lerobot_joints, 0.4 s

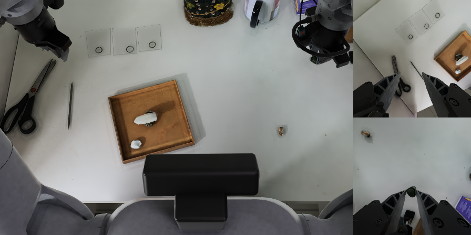R joints -138 70 99 -91 56 -6 45, 433 -251 57, -1 0 -100, 94 34 -1, 19. L joints 123 74 -83 -94 -114 37 -39, 410 311 138, 0 0 -100, -55 -84 0, 48. Camera -32 -4 856, 38 7 -92, 1 -100 -7
{"right_j1.pos": -138.3, "right_j2.pos": 69.6, "right_j3.pos": 98.5, "right_j4.pos": -90.7, "right_j5.pos": 55.6, "right_j6.pos": -5.7, "right_j7.pos": 45.1, "right_grip.pos": 23, "left_j1.pos": 122.8, "left_j2.pos": 73.6, "left_j3.pos": -83.4, "left_j4.pos": -93.7, "left_j5.pos": -113.7, "left_j6.pos": 36.8, "left_j7.pos": -39.3, "left_grip.pos": 58}

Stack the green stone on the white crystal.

{"right_j1.pos": -134.0, "right_j2.pos": 77.2, "right_j3.pos": 107.2, "right_j4.pos": -100.1, "right_j5.pos": 64.2, "right_j6.pos": 5.9, "right_j7.pos": 43.5, "right_grip.pos": 16, "left_j1.pos": 122.8, "left_j2.pos": 73.6, "left_j3.pos": -83.4, "left_j4.pos": -93.7, "left_j5.pos": -113.7, "left_j6.pos": 36.8, "left_j7.pos": -39.3, "left_grip.pos": 59}
